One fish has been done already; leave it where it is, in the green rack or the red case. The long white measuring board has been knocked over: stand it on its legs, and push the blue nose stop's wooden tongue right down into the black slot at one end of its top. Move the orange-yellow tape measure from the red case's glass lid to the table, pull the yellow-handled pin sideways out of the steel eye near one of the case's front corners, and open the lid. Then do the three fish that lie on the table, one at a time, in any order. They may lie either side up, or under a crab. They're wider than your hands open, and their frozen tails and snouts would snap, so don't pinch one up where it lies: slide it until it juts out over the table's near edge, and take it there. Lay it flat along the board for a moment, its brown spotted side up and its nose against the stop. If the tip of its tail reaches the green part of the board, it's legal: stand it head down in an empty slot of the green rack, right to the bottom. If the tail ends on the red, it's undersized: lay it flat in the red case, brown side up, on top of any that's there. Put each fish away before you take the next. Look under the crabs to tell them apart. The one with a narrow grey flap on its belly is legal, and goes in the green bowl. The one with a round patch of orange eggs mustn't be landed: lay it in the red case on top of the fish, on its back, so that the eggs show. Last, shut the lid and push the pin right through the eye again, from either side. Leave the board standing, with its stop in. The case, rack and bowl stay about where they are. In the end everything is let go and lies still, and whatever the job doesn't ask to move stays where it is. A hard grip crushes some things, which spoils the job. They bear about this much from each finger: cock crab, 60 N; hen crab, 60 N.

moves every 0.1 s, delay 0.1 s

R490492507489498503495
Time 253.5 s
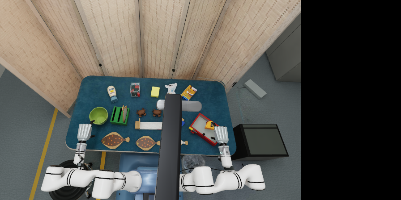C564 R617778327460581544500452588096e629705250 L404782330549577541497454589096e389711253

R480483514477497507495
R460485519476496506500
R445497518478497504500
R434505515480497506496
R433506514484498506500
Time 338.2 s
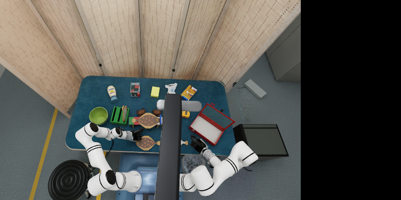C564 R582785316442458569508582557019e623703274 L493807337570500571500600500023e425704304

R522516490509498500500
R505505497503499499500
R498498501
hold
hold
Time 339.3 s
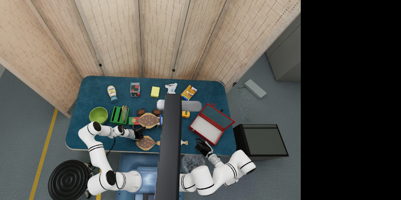C564 R590789312440451563507575565019e625715266 L496806340570500571500600500023e429704306

L506500506
L505501506
L505501506
L504501504
L502501502501500500472
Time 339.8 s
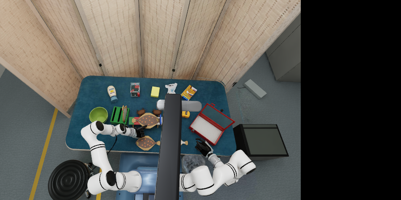C564 R590789312440451563507575565020e625715266 L499806343570500571500600500023e431704307

L501501501500500500472
hold
hold
hold
hold
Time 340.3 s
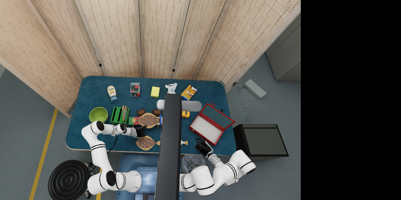C564 R590789312440450563507575565020e625715266 L499806344570500571500600500005e432701307

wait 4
L495487500
L490474500
L489461507503502503499
L492455512505504506499
L492448514506507509499
L488445512506508510499
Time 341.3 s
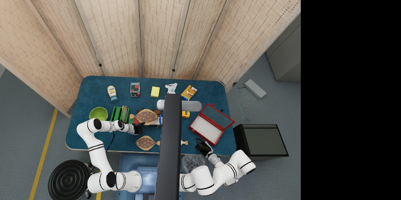C564 R590789312440450563507575565020e625715266 L495788347574502567493600505005e434684304

L483442510506510511499
L479441508506512512499
L476440507506513514499
L473440507507513514499
L470442504507513514499
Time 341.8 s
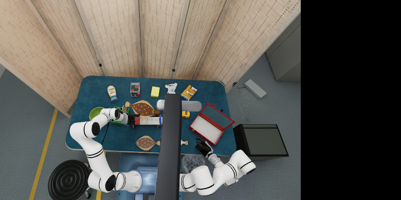C564 R590789312440450563507575565020e625715266 L485761351584512553476595518005e439661293

L467444502507513515499
L465445501507513516499
L463446501507512516499
L460449499508510517499
L458450498508509518499
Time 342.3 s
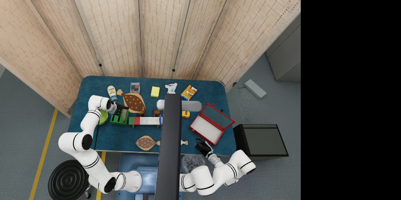C564 R590789312440450563507575565020e625715266 L466730352588533534455580540005e437649277

L454454496509506520499
L451457497510502521499
L446468495510497524499
L443476494511492526499
L449504495509486527499
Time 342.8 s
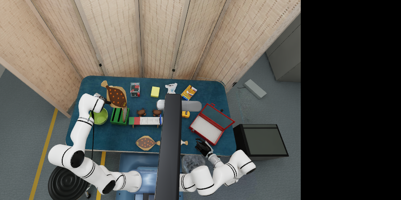C564 R590789312440450563507575565020e625715266 L439712351568559543428548550005e437644267

L456528498508480527499
L472550498503484523499
L482559501501487518499
L492564503500489513499
L497565503498491511499
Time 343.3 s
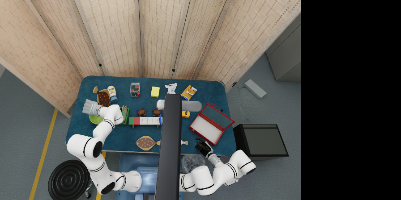C564 R590789312440450563507575565020e625715266 L425735353528568568404514525006e453649278

L501562504498494508499
L504559505499495506499
L505550505499496505499e531544529
L506543504499498503499e524539521
L505538505500498502499
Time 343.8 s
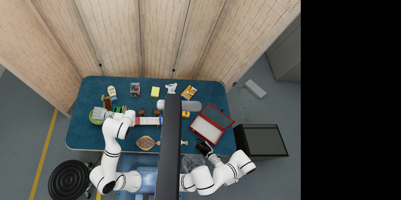C564 R590789312440450563507575566020e625715266 L428762356514570570401504516006e472670297

L504539504500498502499
L506539504500498502499
L506539504499498503499
L503523502
L500508499
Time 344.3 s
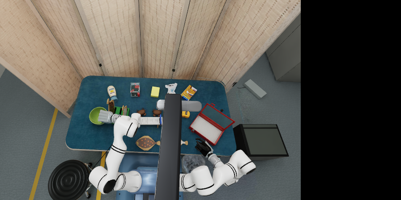C564 R590789312440450563507575566020e625715266 L431780358510571570401500514006e478687303

hold
hold
hold
L499506500
L499513500501501499499
L500519499
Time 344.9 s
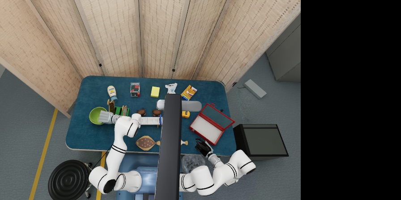C564 R590789312440450563507575566020e625715266 L430781358510570570401500513006e478689304

L499518499
L500515500
L500512500
L500511500
L500509500
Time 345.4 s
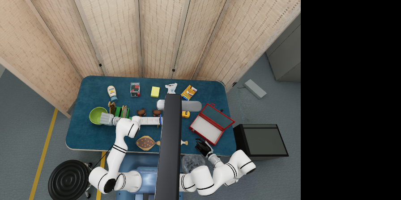C564 R590789312440450563507575566020e625715266 L430789358510570570401501514006e478696305

L500507500
L500506500
L500506501
L500507501
L500505500
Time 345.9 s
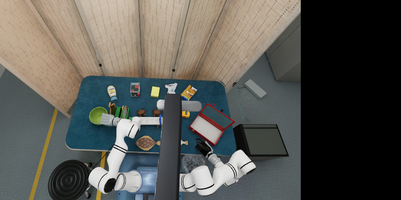C564 R590789312440450563507575566020e625715266 L430793358511570570401501514006e478699305

hold
hold
hold
R481501498505491492513 L500500500500500500519
R463501497511482483513 L500500500500500500519
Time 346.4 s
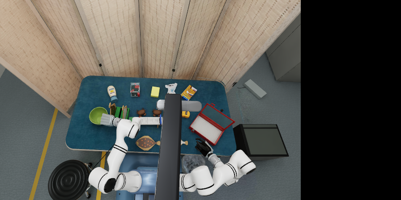C564 R587790311433453558508572569025e624714268 L430793358511570570401501514006e478698305

R454497500514479482516 L499490490500500500508
R453494502516477481512 L497481480
R454493504517477480513 L492486476496510492500
R455493504518478479510 L490496477493520482500
R456494505517479479512 L489499473486523477500
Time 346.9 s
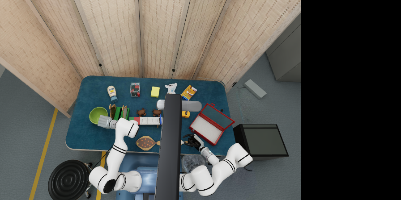C564 R563788312403478510498546589043e620710277 L427788351528569567405513527013e472686303

R457494506516479479509 L494501471481524476500
R459495507516479477509 L494500471480522473500
R460496506516479476507 L494499470480520471500
R460498506515479477505 L494496471485516470500
R460500506514479477500 L499496470488513468500
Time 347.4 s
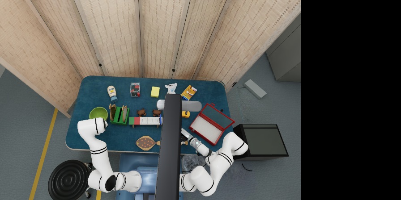C564 R543788317408527471477522595052e611701289 L424788337578558522439565545013e436669296

R461503506514479476500e465480526 L503498467498509470500
R475501502507488487500e479489514 L501496478506504481500
R475502501506488488500 L502496479510500481500
R486506501505490489500 L503496485510501485500
R474505501507486487500 L503499483513498487500
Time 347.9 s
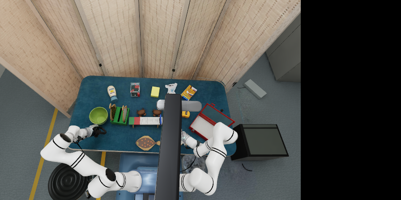C564 R530789320431558457458516589053e597693300 L424788323596524513473579555013e403677275

R487508501506490488500 L502496491517499492500
R475506501507486488500 L505499484520497490500
R487508502505490489500 L503497490517497493500
R476511503507485487500 L504499486520496491500
R475522507512478479500 L507501483530500492500
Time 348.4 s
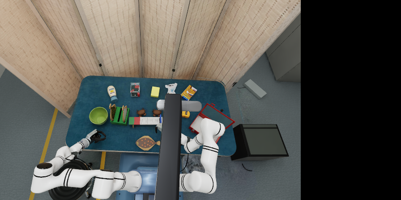C564 R522795323460579454443518580053e578690305 L426788316599506515484558580013e390693249

R466529508514473479500 L505504483521498492500
R469536508514474479500 L503503491511498495500e504525483
R476537507512479484500 L503499499506500498500
R480535505509483489500
R490530505506489492500
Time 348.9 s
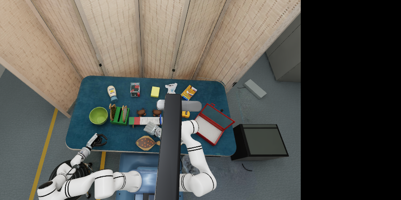C564 R508811328505594468421524556053e552695307 L428790311598494517487542590013e390708234

R493523503504492494500
R497512502502496497500
R499504500
hold
hold
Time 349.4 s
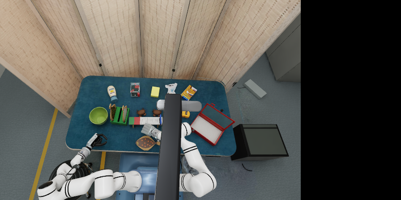C564 R506816329512595472418526552053e546701306 L428790311598494517487542590013e390708234

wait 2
R501504499
R501507499
R500505499
hold
R499500501
R499501501
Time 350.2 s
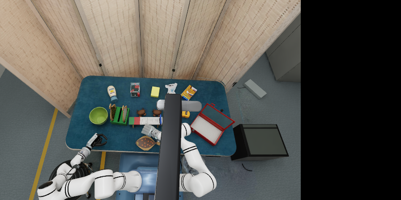C564 R506818329512595471418526551053e546703306 L428790311598494517487542590013e390708234

hold
R500501501
R500501501
R500502500
hold
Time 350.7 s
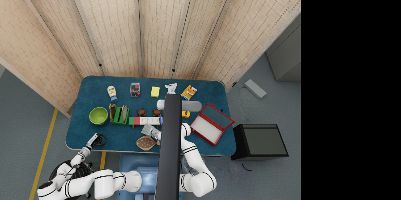C564 R506819329512595471418526551053e546703306 L428790311598494517487542590013e390708234

R500501500
R500500500
hold
R500499500
R501498499
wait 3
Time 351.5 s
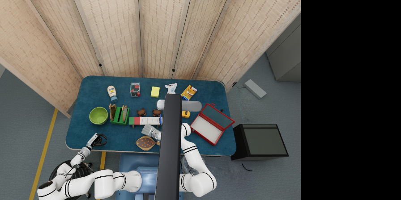C564 R506819329512595471418526551053e546703306 L428789311598494517487542590013e390708234

R499500497
R499500493
R499501484
R499501478
R499501484
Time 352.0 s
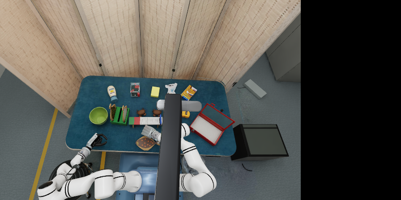C564 R506819324512595472418526552053e544703305 L428789311598494517487542590013e390708234

R499500486
R499500486
R499501484
R499501490
R499500492
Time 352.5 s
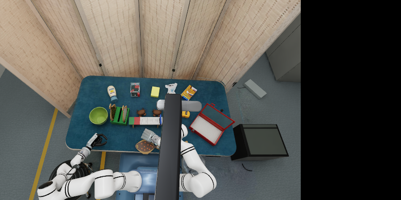C564 R506819318512595472418526552053e541704304 L428789311598494517487542590013e390708234

R499500492
R499501490
R499501491
R499500491
R499500491
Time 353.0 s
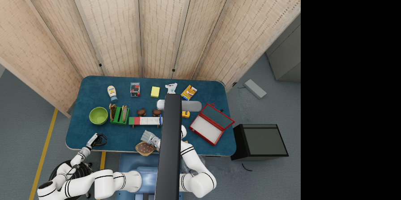C564 R506819315512595472418526552053e540705303 L428789311598494517487542590013e390708234

R500500494
R500501497
hold
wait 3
R501488502 L516501484495497496500
R503476504500501501500 L533502467491494492500
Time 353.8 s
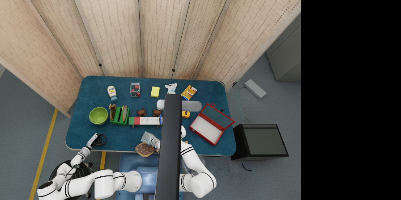C564 R506817313513595471418526551053e542703304 L430789309598493519486544589013e391709231

R522470505498508503500 L543509457489491488506
R541470504497513505500 L545514457489488487506
R557474503496516505500 L548518460485489486507
R561477502496517507500 L548521464481490485506
R564480502497518507500 L548525470474494486508
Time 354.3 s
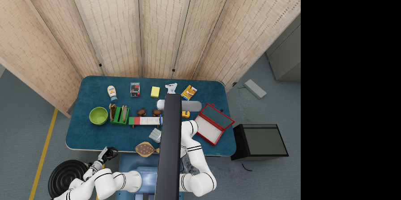C564 R523805314499594466427523564053e556695307 L450796290591481536484564575018e397712217

R565482501497518507500 L549529475467497487506
R564484500497518508500e572494491 L548530485465500489505
R566486501498518508500e572492483 L546531492464502490500
R567487501498518509500 L544533503468503493500e509561539
R567487502499517509500 L543536510471504495500e512562555
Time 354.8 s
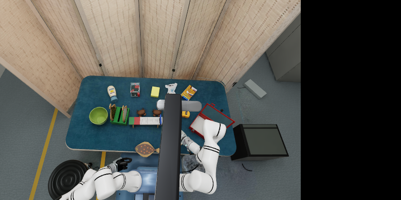C564 R557796313470589465449516585053e591692302 L476814281587493550497598519023e401730222

R568488502500517508500 L532529513481502497500
R569488501500516508500 L522521513491502499500
R561489501500514508500 L509511507496500500500
R553490501501512506500 L503503502
R529494501501506503500 L499501498
